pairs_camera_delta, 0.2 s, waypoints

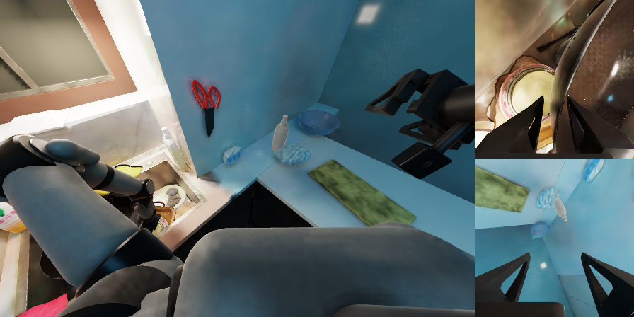R 312 -83 292, -2 -13 99, -87 -49 -8, 89. L -413 312 607, -48 78 41, -87 -35 -35, 39. Base. Camera 591, 0 -70 -72

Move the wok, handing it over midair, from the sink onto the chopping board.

L: position x=+0 y=+0 z=+0 rotation rx=+0.1 ry=+0.0 rz=-0.3 grip=-3 | base forward=+0 left=+0 turn_left=+0.0
